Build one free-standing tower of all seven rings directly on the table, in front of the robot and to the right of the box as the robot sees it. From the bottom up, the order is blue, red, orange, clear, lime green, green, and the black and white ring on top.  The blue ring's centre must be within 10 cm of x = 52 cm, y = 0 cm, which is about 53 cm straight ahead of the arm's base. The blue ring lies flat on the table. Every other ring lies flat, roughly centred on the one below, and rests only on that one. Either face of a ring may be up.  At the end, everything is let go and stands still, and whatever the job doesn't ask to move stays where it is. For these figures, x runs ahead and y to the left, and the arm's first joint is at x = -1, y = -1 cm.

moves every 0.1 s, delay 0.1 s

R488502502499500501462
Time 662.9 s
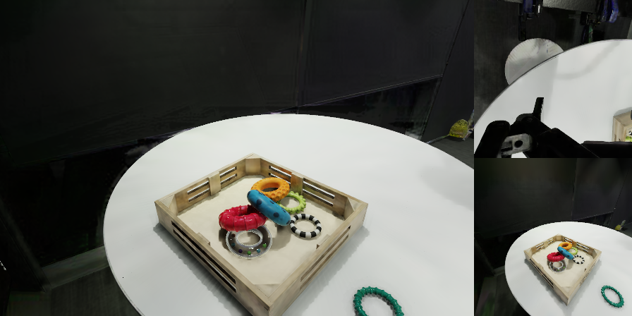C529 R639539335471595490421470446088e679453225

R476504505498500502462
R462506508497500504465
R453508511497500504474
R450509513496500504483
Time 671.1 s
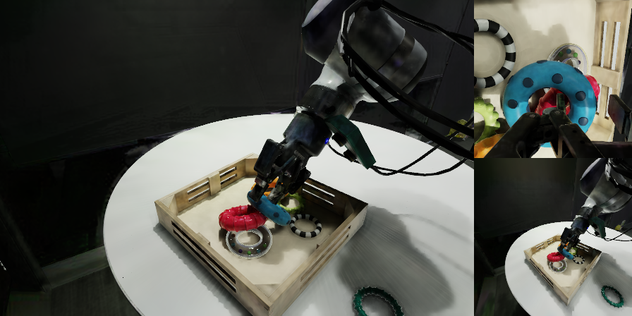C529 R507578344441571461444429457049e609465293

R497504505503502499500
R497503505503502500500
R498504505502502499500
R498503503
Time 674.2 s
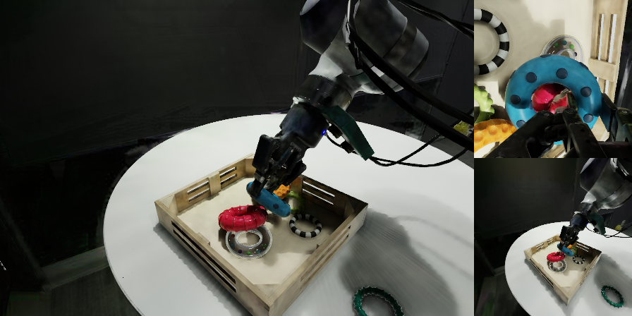C529 R506572346443574465441433454029e611463291

R555485507507498489490
R558495508507498488490
R558498508507498488490
R557498508507498488490
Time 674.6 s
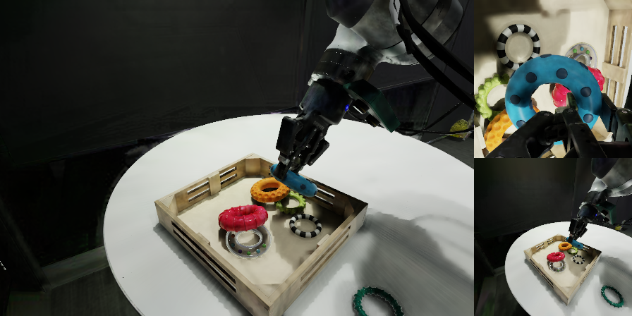C529 R520568350452582470436443449029e617457287

R541496503505498492490
R540495503505498492490
R543495505506498491490
R550496508507498489490
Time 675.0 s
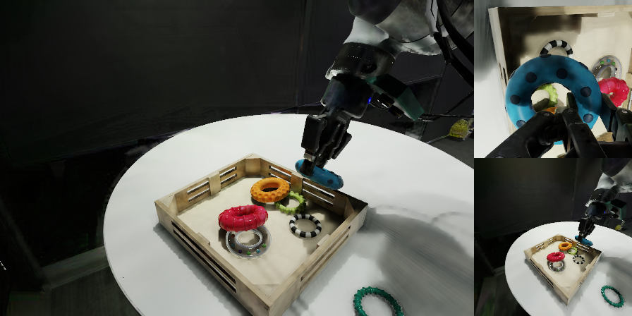C529 R532568353460588474432452444029e622454285

R553496510508498489490
R555495510508498489490
R555495509508498489490
R555495509507498489490
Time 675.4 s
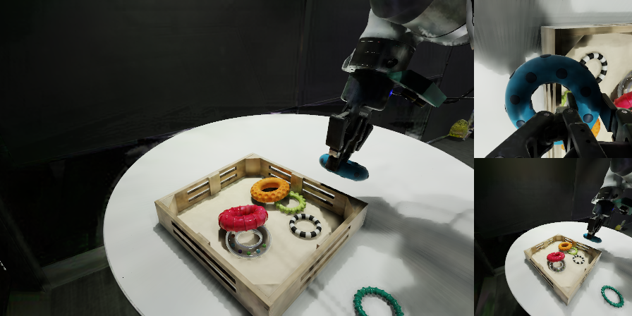C529 R546569358470593480429464440029e626452283

R554495508507498489490
R554495509507498490490
R539495504505499493490
R538500504505499493490
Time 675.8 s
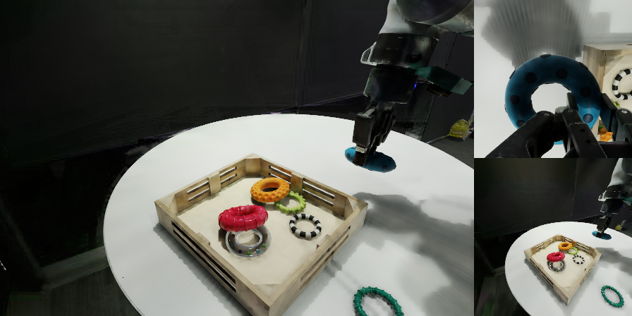C529 R560569362480597486427476436029e631449282

R541506505506499491490
R546511508507498490490
R540520506507498490490
R531525503507498491490
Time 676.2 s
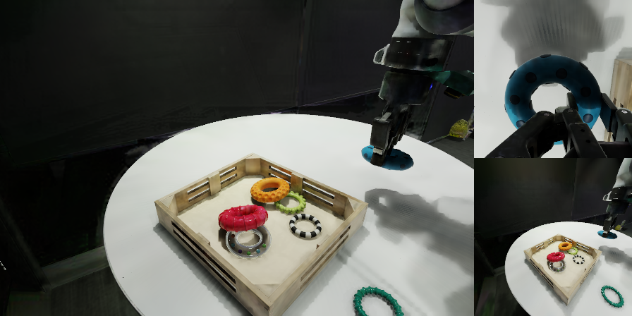C529 R571571365489599492426486434029e633448281

R523527501506498491490
R517526501505499492490
R513522502504499493490
R510519503503499495490
